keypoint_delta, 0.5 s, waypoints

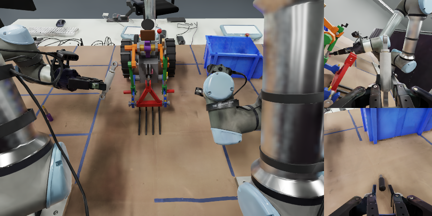R 213 515 601, 20 69 69, 96 2 -29, 25. L -180 375 479, 96 -2 -28, -25 -54 -81, 21. Camera 562, 1 70 71, 100 -1 0

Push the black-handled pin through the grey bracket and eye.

R503510508525500492477499507 L500500500505511516495489483
